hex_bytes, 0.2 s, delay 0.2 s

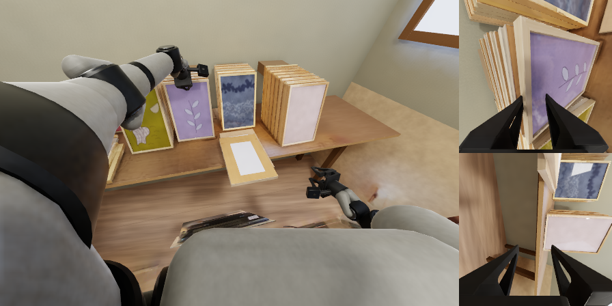R 370 524 385, -31 33 89, -10 -94 32, 58. L -199 266 703, -6 75 65, 16 65 -74, 37. Base. Camera 553, 0 71 70, 100 0 0

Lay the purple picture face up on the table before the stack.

80080080080080080056581A7F475D8468027FA96F800800800
